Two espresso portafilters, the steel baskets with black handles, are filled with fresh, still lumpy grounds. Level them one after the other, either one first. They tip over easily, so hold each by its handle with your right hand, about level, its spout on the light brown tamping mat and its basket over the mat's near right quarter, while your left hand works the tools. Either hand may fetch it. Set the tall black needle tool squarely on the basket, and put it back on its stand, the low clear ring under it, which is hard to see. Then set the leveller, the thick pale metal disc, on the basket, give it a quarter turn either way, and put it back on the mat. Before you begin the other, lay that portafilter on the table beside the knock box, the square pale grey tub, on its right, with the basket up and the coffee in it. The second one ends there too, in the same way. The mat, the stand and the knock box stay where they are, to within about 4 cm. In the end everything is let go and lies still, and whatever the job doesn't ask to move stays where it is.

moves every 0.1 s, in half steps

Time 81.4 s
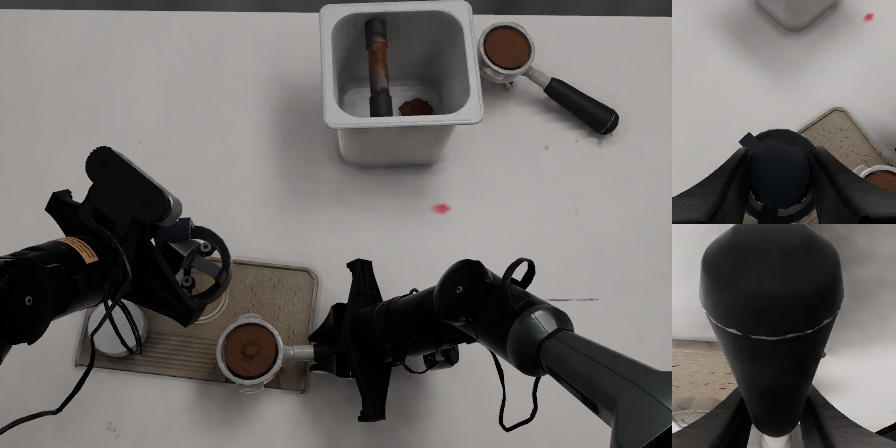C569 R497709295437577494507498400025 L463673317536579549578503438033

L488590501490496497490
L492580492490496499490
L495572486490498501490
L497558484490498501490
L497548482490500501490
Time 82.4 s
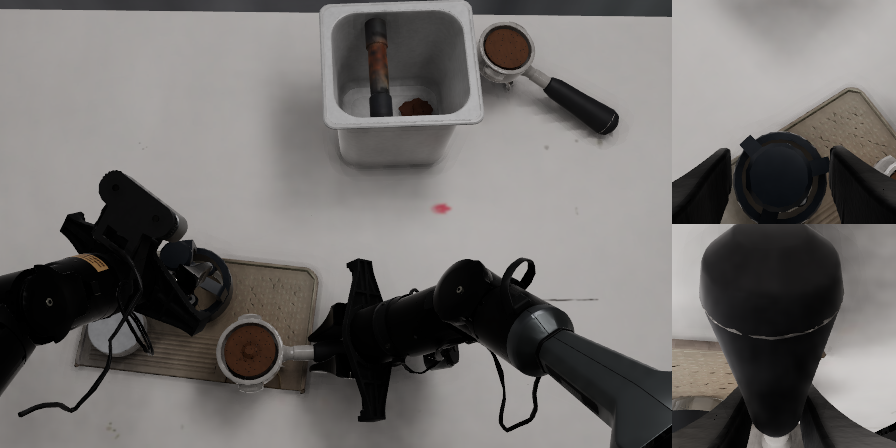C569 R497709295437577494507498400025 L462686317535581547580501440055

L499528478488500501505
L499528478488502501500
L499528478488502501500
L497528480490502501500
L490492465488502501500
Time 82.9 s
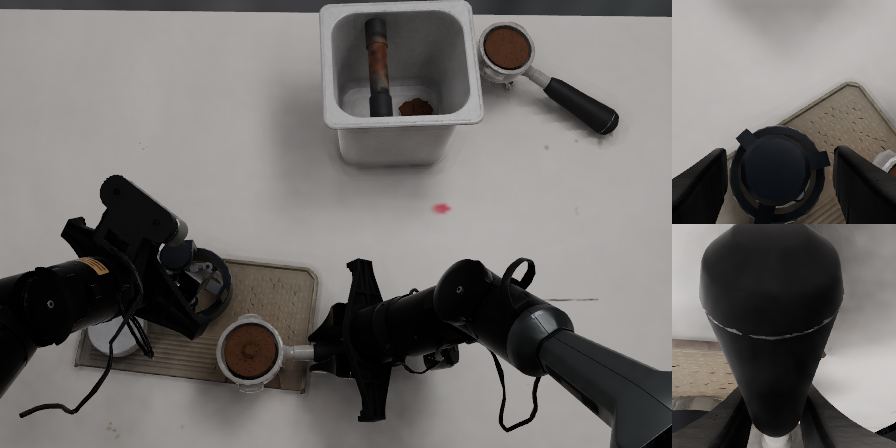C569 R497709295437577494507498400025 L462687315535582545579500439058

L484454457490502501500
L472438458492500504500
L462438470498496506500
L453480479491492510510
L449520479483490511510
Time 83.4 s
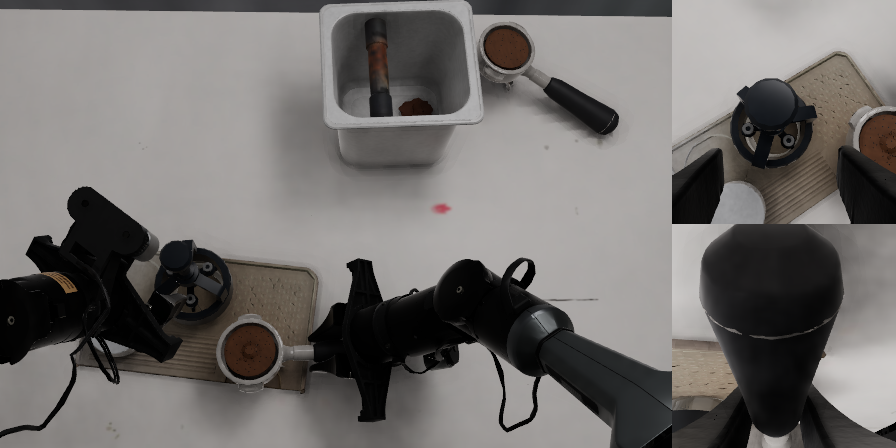C569 R497709295437577494507498400025 L455682307531587539581498441064

L447548479479488515505
L443560475475486517510
L442564469473486516510
L451550473477490513506
L457542476481490511510
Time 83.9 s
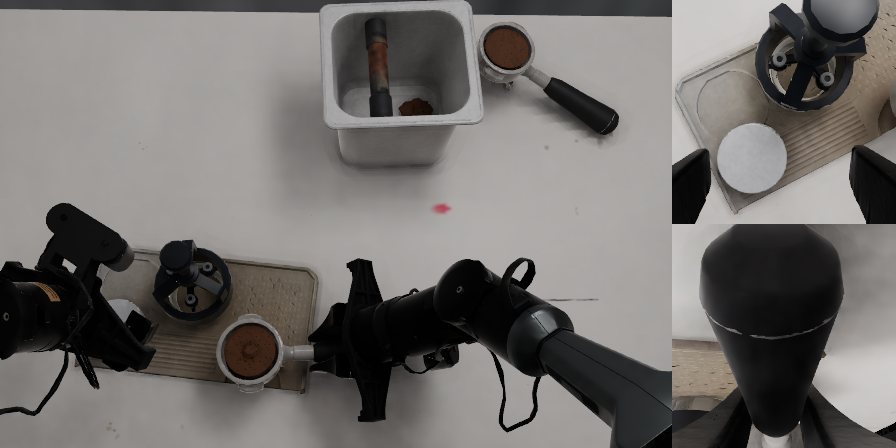C569 R497709295437577494507498400025 L445691303520594528586497449078

L461536480483492511510
L463532480485492511506
L475522485490496507500
L480522491494496506500
L484520499496496506500
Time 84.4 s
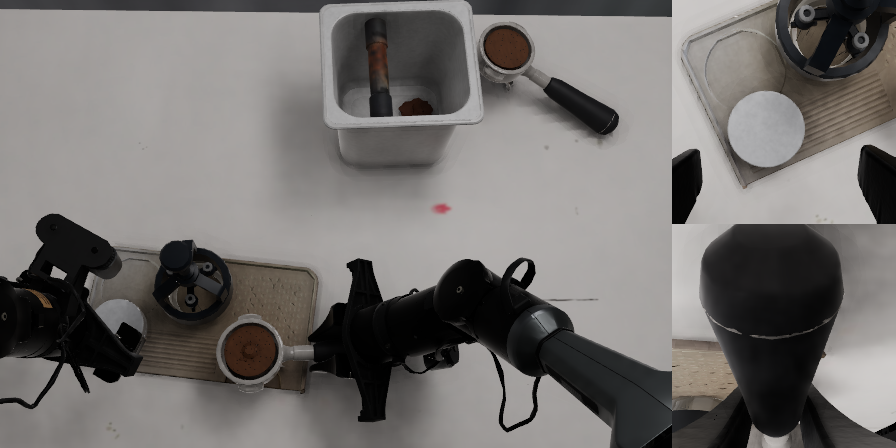C569 R497709295437577494507498400025 L440696300515596522588497452086

L486522503498496506500
L488516505
L494514506
L496516506
L500518508502500502500
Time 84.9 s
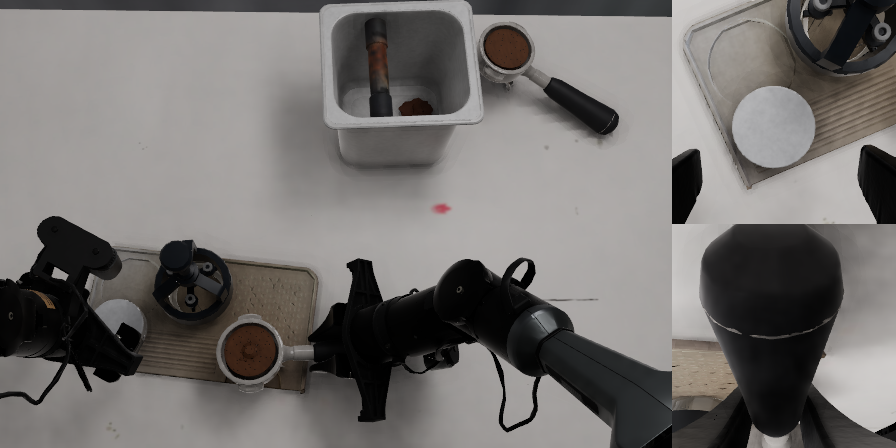C569 R497709295437577494507498400025 L439699301513597521589498454086

L500518508
L500512506
L500506504
hold
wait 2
L503520512506502500500
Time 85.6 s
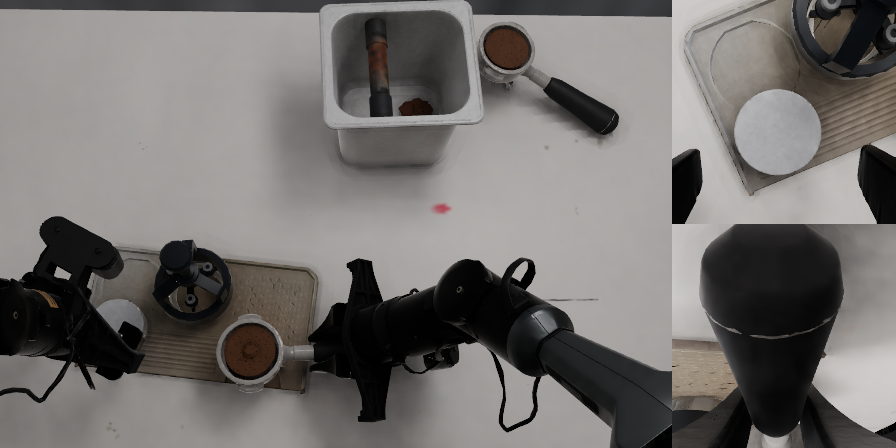C569 R497709295437577494507498400025 L439701302512597522589499454086

L505538522510502499500
L507552522508502500500
L509558519
L509548511
L508540504500502498500
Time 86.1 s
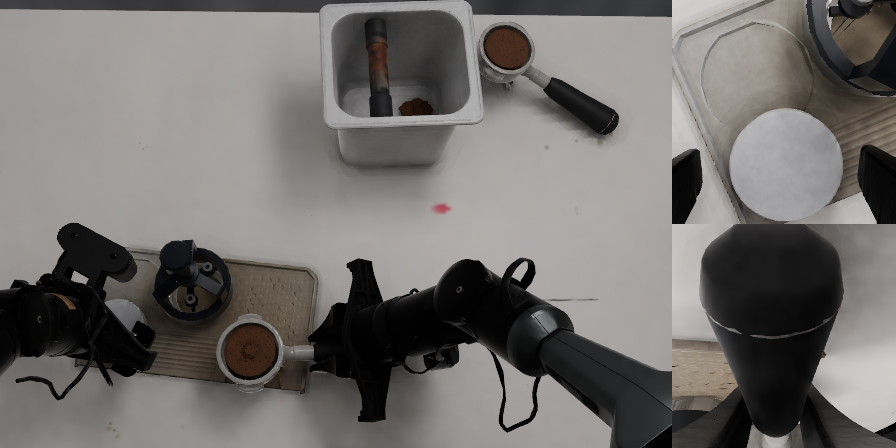C569 R497709295437577494507498400025 L439712305512596525589501454086

L506528500
L506520498498502500500
L504510498498500500460
L504504498498500500460
L502502500500500500460
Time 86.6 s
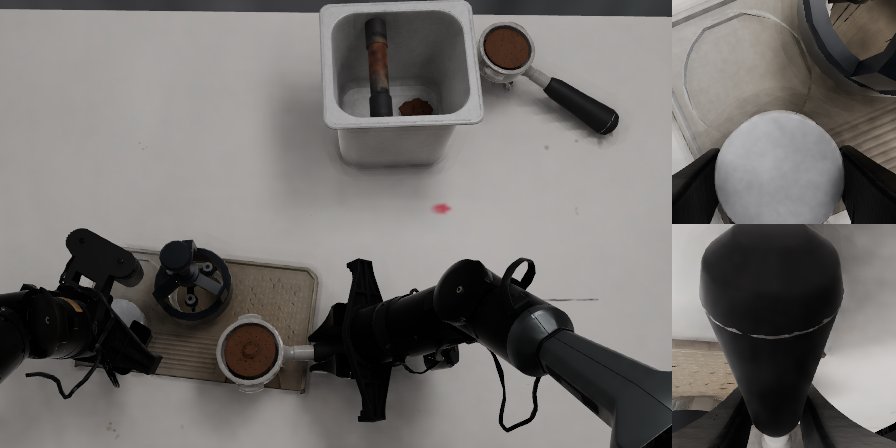C569 R497709295437577494507498400025 L440715304513596523588500453062

L502500502500500500460
L502500502500500500460
L502500500500500500460
L500466500
L500434498498498500490
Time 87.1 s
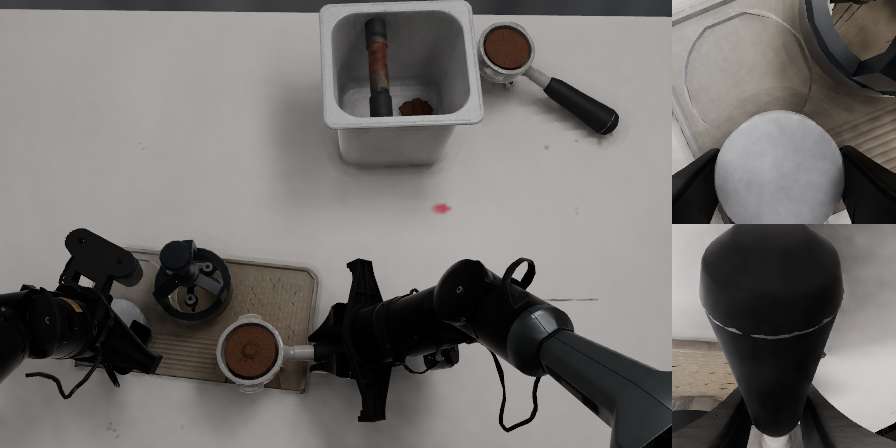C569 R497709295437577494507498400025 L440714304512597522589499454063

L503400486496492502490
L507376484498488502490
L535378478502484504490
L562388474504482504490
L581416481506484502490
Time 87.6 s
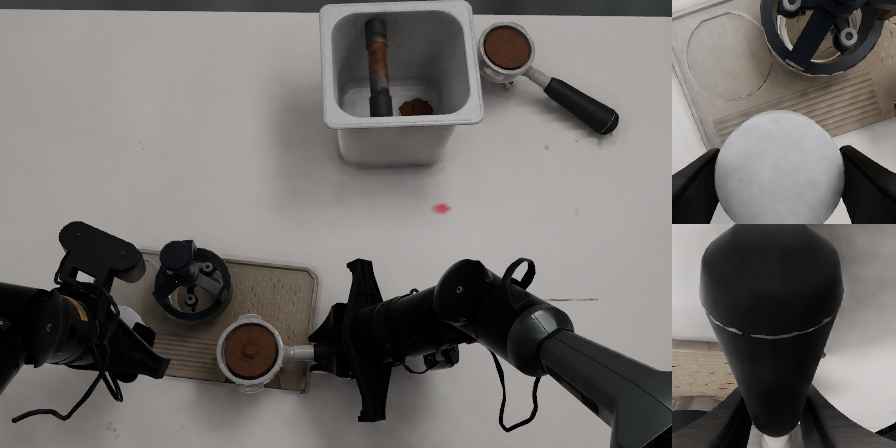C569 R497709295437577494507498400025 L446696297508598518592500461063

L585436493506488500490
L584448505508492498490
L586454511512494495490
L587460513512494495490
L571468512512494495490
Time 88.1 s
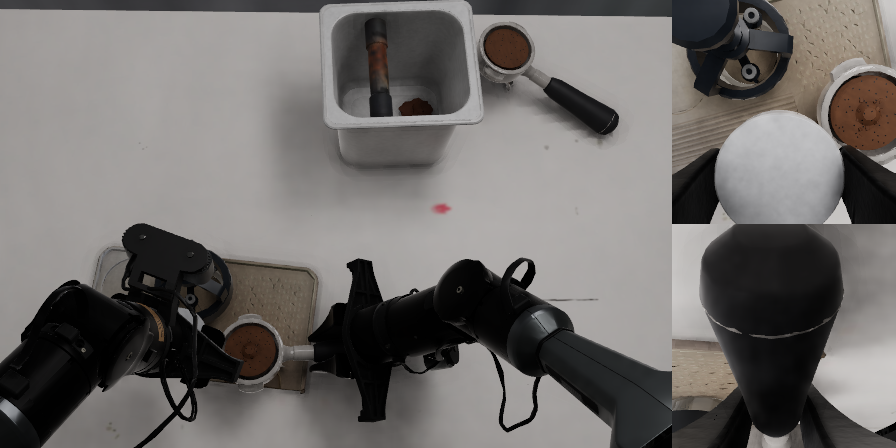C569 R497709295437577494507498400025 L464690296507598521594500466063

L567470512512494495490
L563474512512494495490
L553474515510496497490
L549480513510496497490
L543484511510498497490
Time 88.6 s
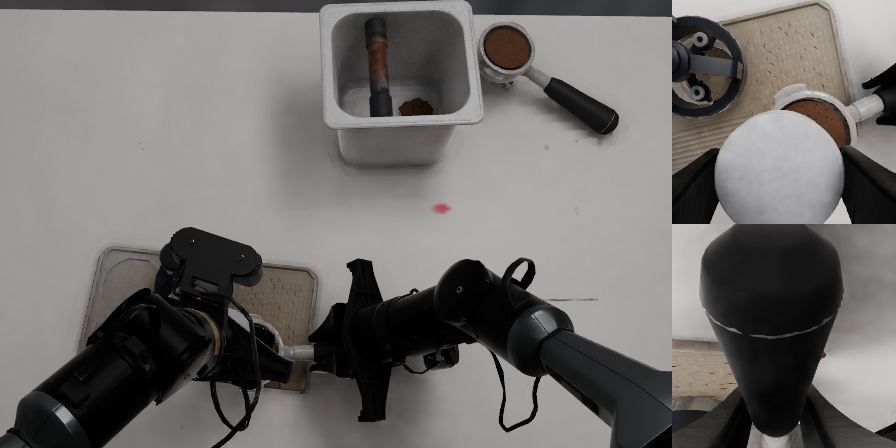C569 R497709295437577494507498400025 L474689295506597524595501469063

L540486508508498496490
L533484510508500494490
L525486513508500494490
L517488513508502494490
L513492513508502494490
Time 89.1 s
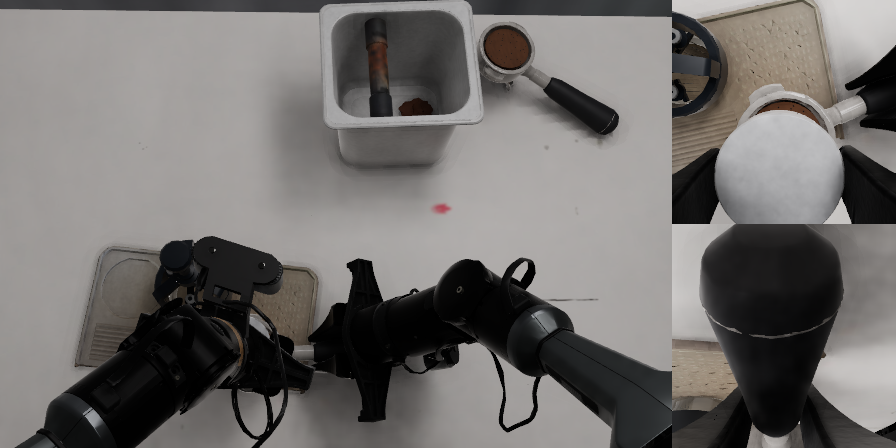C569 R497709295437577494507498400025 L478691294506597524595501470063

L511496513508502496490
L510500509506502498490
L508500506
L508494506
L506490508506502496490
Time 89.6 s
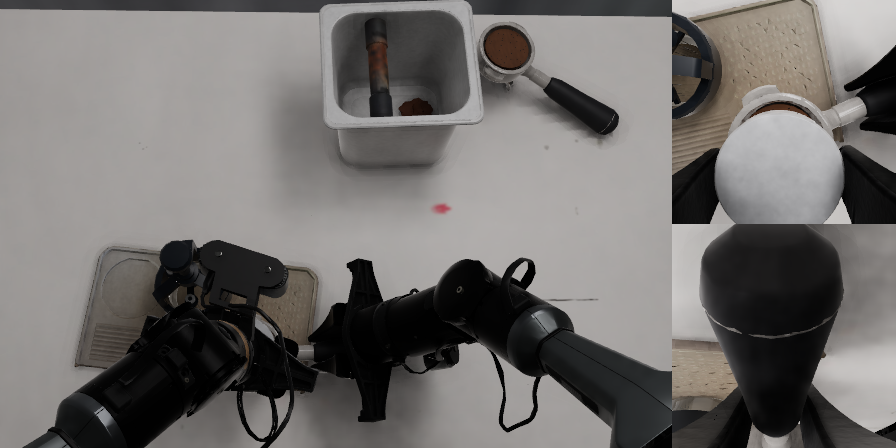C569 R497709295437577494507498400025 L479693294506597524595502470063

L505486510506502496490
L505486510506502496490
L505484510506502496490
L505484510506502496490
L505486510506502496490
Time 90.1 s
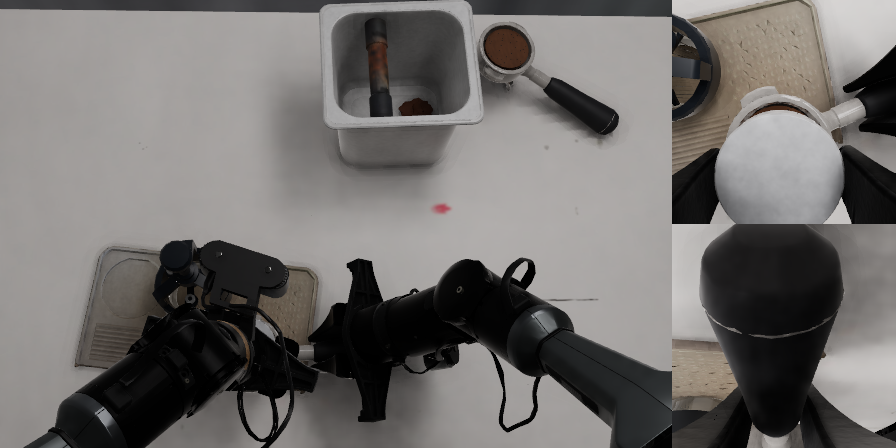C569 R497709295437577494507498400025 L479694294506597524595502470063

L504486508
L504488506
L502490504
L502492504
L502494502
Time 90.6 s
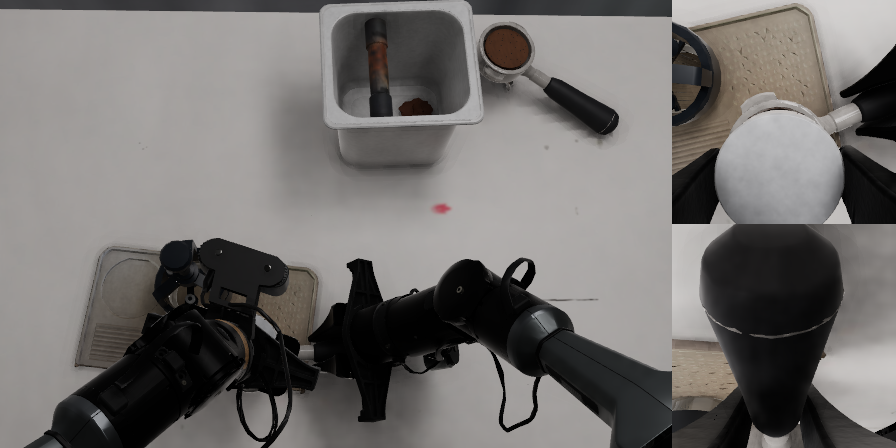C569 R497709295437577494507498400025 L479692295507596526595501469063

L500496502
L502498502
L500498502
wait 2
L498524498496498502490
L496548496494498504490
L496552494494498504490
L493552490492498506490
L489546485492500506490
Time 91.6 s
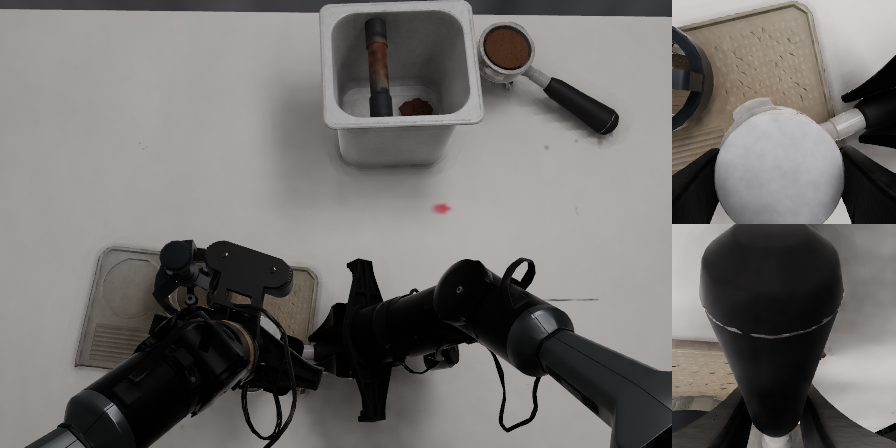C569 R497709295437577494507498400025 L480696296507596526595501469063

L487542483492504508490
L489532485492520506490
L489526485494534506490
L487524483492546506490
L489524477492550506490
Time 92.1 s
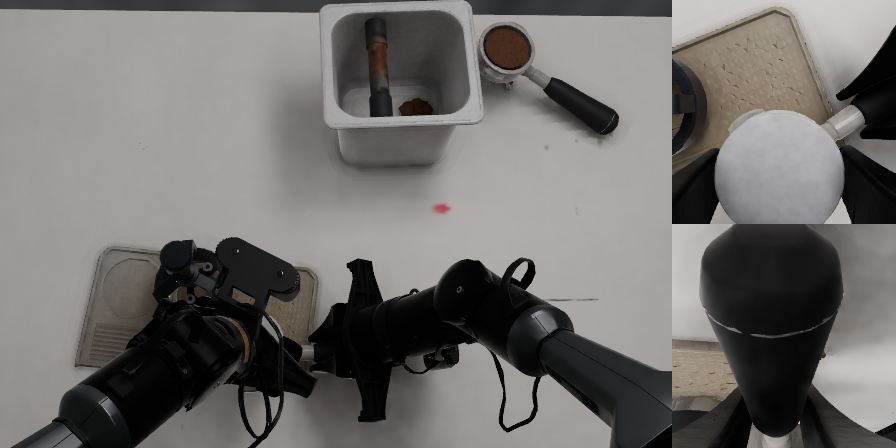C569 R497709295437577494507498400025 L480697297512596525587502452063

L490526473490552505490
L490526473490552505490
L491526475490552505490
L491526475488550505490
L493528476488550505490
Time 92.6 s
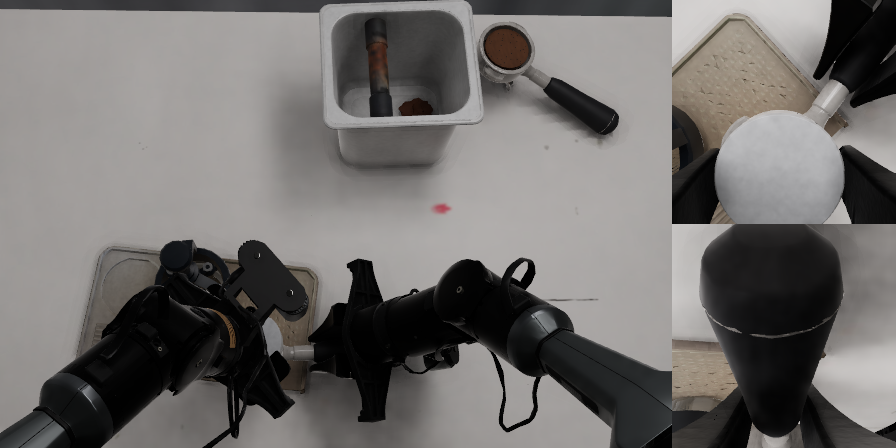C569 R497709295437577494506497400025 L480697296520596520564503423063

L493528476486548507490
L493528476486548505490
L493528476486548505490
L494528474486548505490
L493526476486548505490
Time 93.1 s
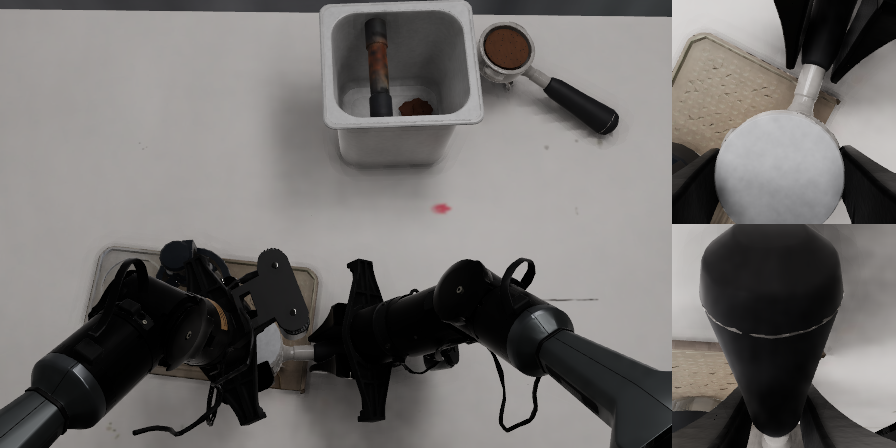C569 R497709295437577494506497400025 L480697296524596512535503406063

L494526474486548505490
L492526473486548505490
L492526473486548505490
L492526473486550505490
L491526475486550505490
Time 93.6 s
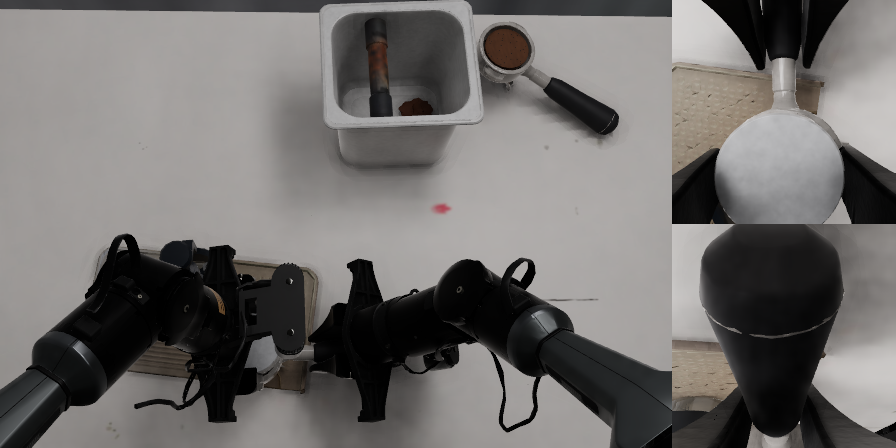C569 R497709295437577494506497400025 L480697296526597504501503400063

L491526475486550505490
L491524475484548505490
L492524473484548505490
L492524473484544505490
L490524473484542505490
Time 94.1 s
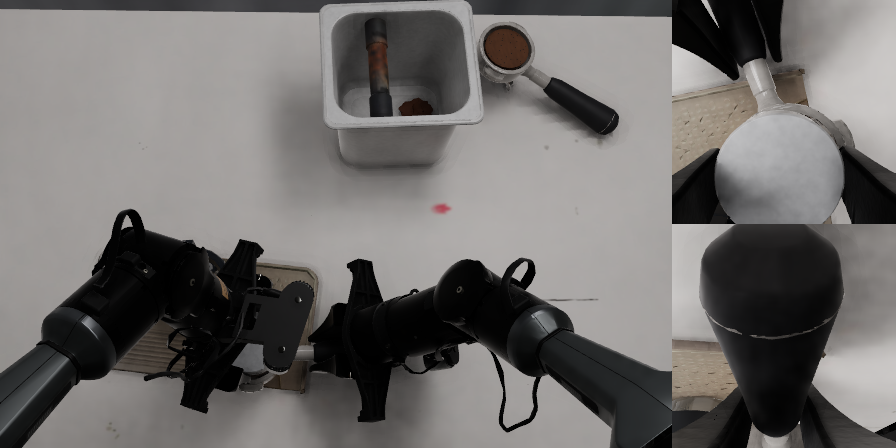C569 R497709295437577494506497400025 L480697296524597495469503405063

L491494477486524503490
L495464480488510501490
L481456481490496501490
L467458484494492500490
L441478487496486500490
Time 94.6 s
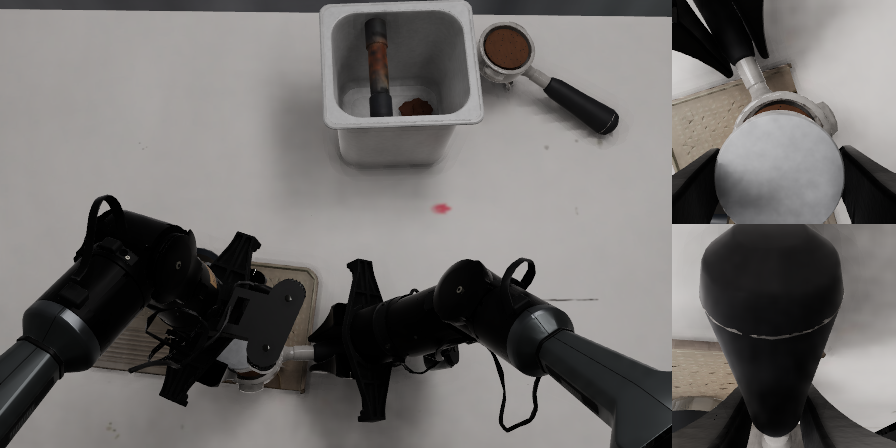C569 R497709295437577494507497400025 L477690296524597493463503407063

L421498487498482500490
L419512483498482502490
L417522487498482502490
L418524493500480504490
L416528493500480504490
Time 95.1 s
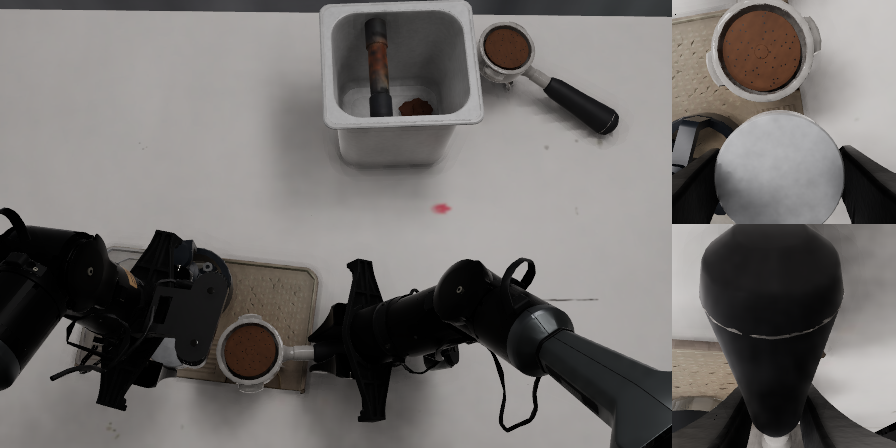C569 R497709295437577494507497400025 L460691296523597499476505403063

L416538493496480504490
L420548493494480504490
L424554494492480502490
L437556512488482497490
L450556531484484491490
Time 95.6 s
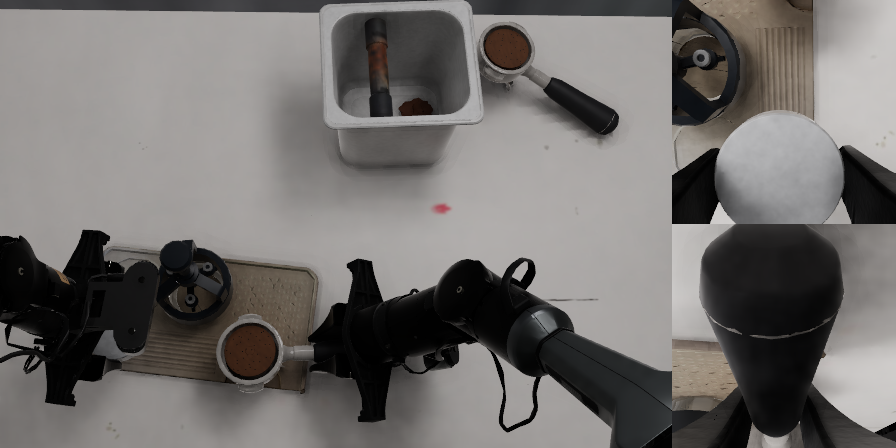C569 R497709295437577494507497400025 L444698300521598503490505401063

L468550532483488487490
L485560523487490487490
L495576510488492491490
L502570496490494493490
L505564484488496495490
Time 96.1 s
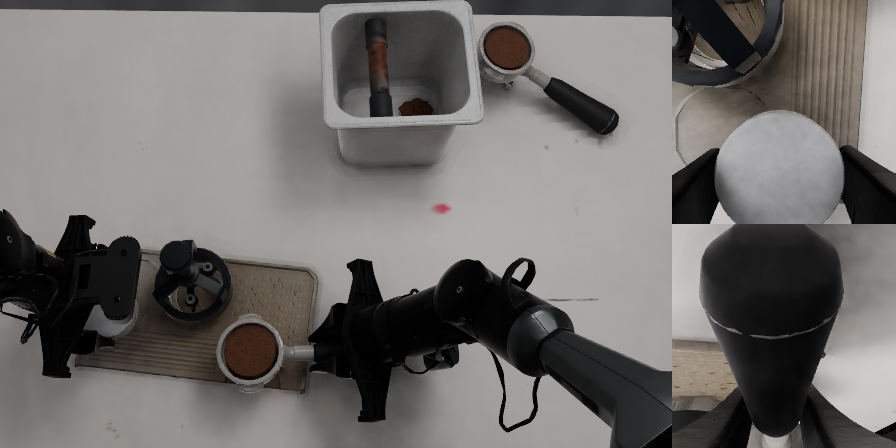C569 R497709295437577494507497400025 L439708307524597502495504400063

L507560474488496495490
L508552468484496495490
L508542466484496495490
L508532466484498495490
L508526466486498495490
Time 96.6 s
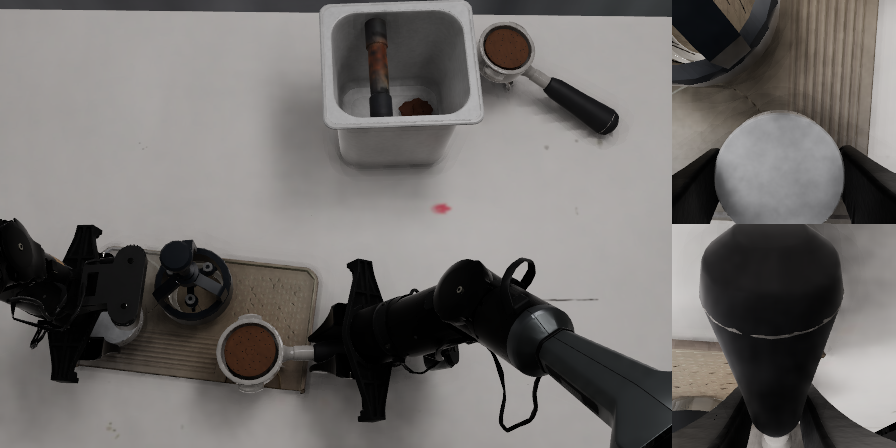C569 R497709295437577494507497400025 L439714306524597500495502400063

L508524468486498495525
L508520470486496495525
L508518472486496495521
L508518472486496495500
L508518472486496495500
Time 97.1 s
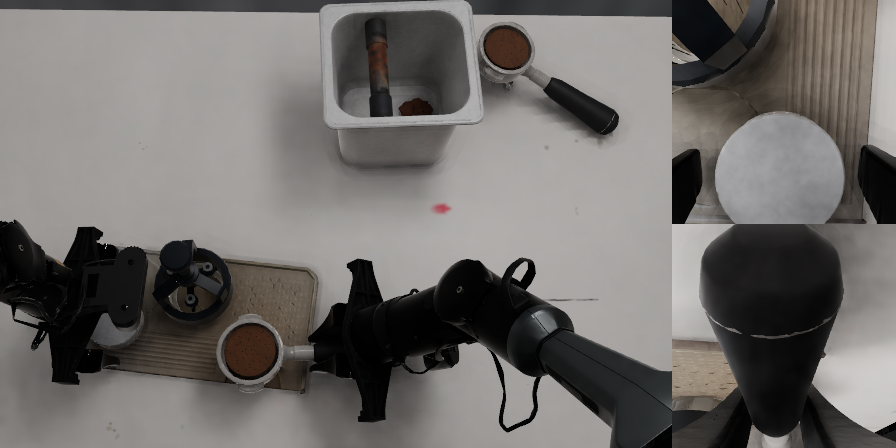C569 R497709295437577494507497400025 L440715306525597500496501400086

L508518472488498497500
L505514474490498497500
L499484480492500500500
L495454490494502500500
L488426497
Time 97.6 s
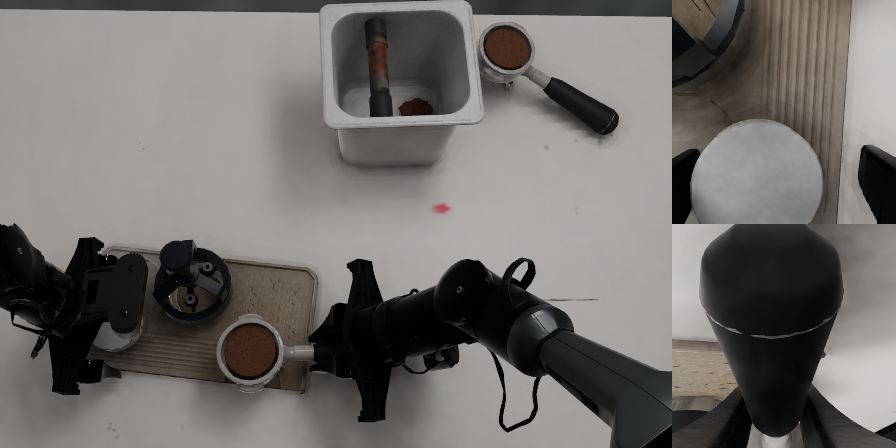C569 R497709295437577494507497400025 L440714302527596494496495400086

L484408501
L481408513508502502500
L483416525514500503500
L487444525514500505500
L491466520510500505500
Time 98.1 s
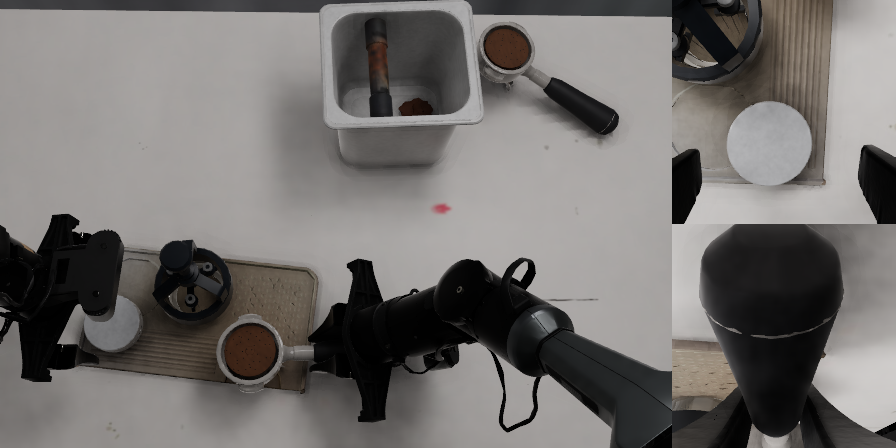C569 R497709295437577494507497400025 L438700303528596496496497400086

L493482512506500504500
L493486510506500502500
L493486510506502502500
L493486512506502502500
L495488510506502502500
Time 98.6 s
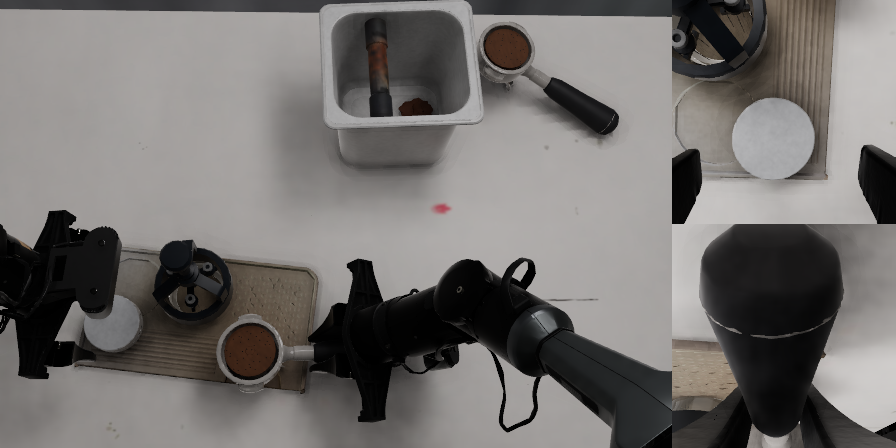C569 R497709295437577494507497400025 L437699304527596497496498400086

L498492506
L500496502
hold
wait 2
R496464502502502502490
R492426504502502504490
